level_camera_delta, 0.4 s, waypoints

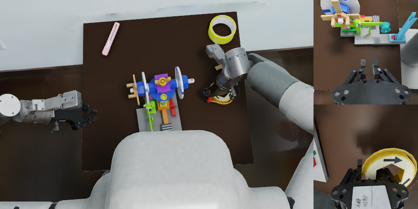R 184 1249 397, -17 98 -3, 96 17 24, 22. L -187 1099 293, 78 62 12, 15 0 -99, 13. Camera 1291, 0 96 28, 100 0 0

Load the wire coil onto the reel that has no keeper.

R501499502501500499481 L500500500500500500501
